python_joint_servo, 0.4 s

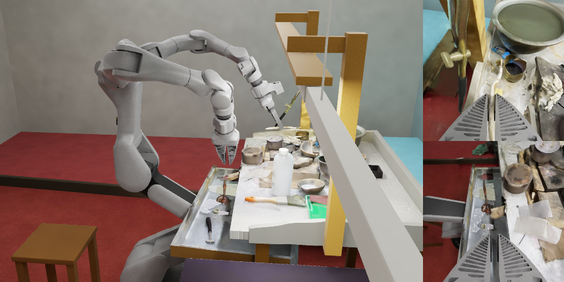R joints 60 -67 -156 -118 53 -26 50, 430 -196 281, 4 42 -91, 100 -10 0, 13. L joints -27 54 119 -98 -148 26 55, 661 259 285, 49 7 -87, 18 -98 2, 12. Camera 515 -1769 938, -9 94 -34, 100 9 0
right.servo_j([1.052, -1.172, -2.717, -2.067, 0.930, -0.453, 0.864])
right.gripper.move(0.013)
left.servo_j([-0.469, 0.948, 2.084, -1.704, -2.592, 0.445, 0.954])
left.gripper.move(0.012)

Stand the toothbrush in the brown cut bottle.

right.gripper.move(0.015)
left.servo_j([-0.454, 1.122, 2.172, -2.037, -2.140, 0.069, 0.849])
left.gripper.move(0.000)
